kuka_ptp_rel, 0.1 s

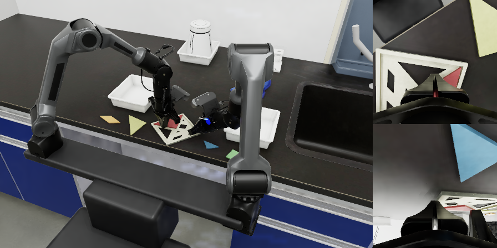R joints 23 117 -38 -51 -39 16, 319 -64 23, 37 67 -65, -88 48 0, 0. L joints -42 119 -73 3 49 -16, 278 54 22, 2 1 -100, 48 88 2, 0. Camera -515 -365 730, 72 30 -62, 39 -92 0

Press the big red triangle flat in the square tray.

L: PTP_REL {A1 0.10, A2 0.11, A3 0.20, A4 -0.19, A5 -0.47, A6 0.24}
